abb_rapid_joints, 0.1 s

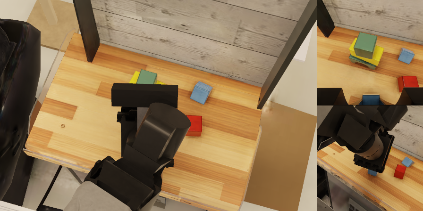R joints -16 61 18 -6 -20 -23, 242 -23 29, 69 17 -71, 25 -97 2, 27. Camera 40 -103 753, 35 11 -93, 30 -96 0
MoveAbsJ [-15.5,61.1,18.1,-5.7,-20.1,-23.0], vmax, fine, tool0;
g_MoveTo 26.7;

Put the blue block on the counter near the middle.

MoveAbsJ [-15.7,61.6,16.8,-4.4,-20.6,-23.2], vmax, fine, tool0;
g_MoveTo 21.1;
